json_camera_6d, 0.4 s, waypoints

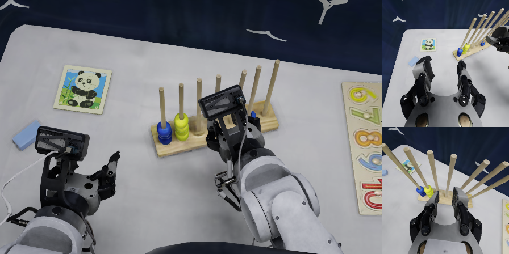R 55 -27 931, -31 -60 73, 92 -37 9, 33. L -158 46 838, 16 -61 78, 98 17 -8, 58. Camera 988, 0 -40 -92
{"right": {"position": [0.055, -0.027, 0.931], "rotation": [-0.222, -0.705, -0.674, 0.923, -0.374, 0.087], "gripper": 0.033}, "left": {"position": [-0.158, 0.046, 0.838], "rotation": [0.083, -0.777, -0.624, 0.983, 0.167, -0.076], "gripper": 0.058}}

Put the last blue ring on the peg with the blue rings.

{"right": {"position": [0.131, -0.003, 1.032], "rotation": [-0.252, -0.710, -0.658, 0.906, -0.413, 0.099], "gripper": 0.031}, "left": {"position": [-0.158, 0.046, 0.838], "rotation": [0.083, -0.777, -0.624, 0.983, 0.167, -0.077], "gripper": 0.058}}
